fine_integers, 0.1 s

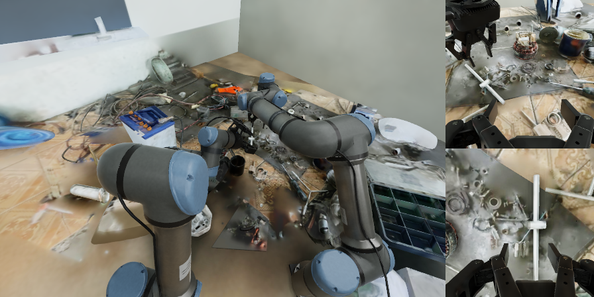R 782 -223 115, 0 1 -100, 22 98 1, 59. L 562 -136 193, 43 -68 -59, -85 -53 0, 87. Camera -119 43 894, 68 -4 -73, -5 -100 1
78177,-22330,11515,-3445,-31225,-85,5872,56240,-13576,19277,21660,-11940,10939,8741

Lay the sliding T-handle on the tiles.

78339,-19959,6962,-3455,-31234,-79,5876,52652,-7361,21688,21856,-11849,10940,8756
